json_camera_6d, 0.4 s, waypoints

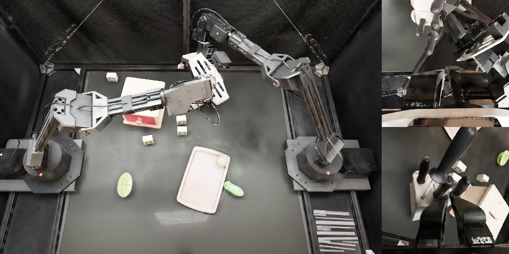R 19 -157 949, -13 85 51, -72 28 -64, 2. L 75 -168 823, 17 -35 92, -56 -80 -20, 0. Camera 955, 2 -39 -92
{"right": {"position": [0.019, -0.157, 0.949], "rotation": [0.687, 0.444, -0.575, -0.716, 0.276, -0.642], "gripper": 0.002}, "left": {"position": [0.075, -0.168, 0.823], "rotation": [-0.811, 0.480, 0.336, -0.559, -0.805, -0.200], "gripper": 0.000}}

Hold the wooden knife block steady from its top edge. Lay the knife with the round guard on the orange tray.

{"right": {"position": [0.019, -0.157, 0.949], "rotation": [0.687, 0.444, -0.575, -0.716, 0.276, -0.642], "gripper": 0.003}, "left": {"position": [0.085, -0.142, 0.844], "rotation": [-0.822, 0.428, 0.376, -0.528, -0.819, -0.223], "gripper": 0.030}}
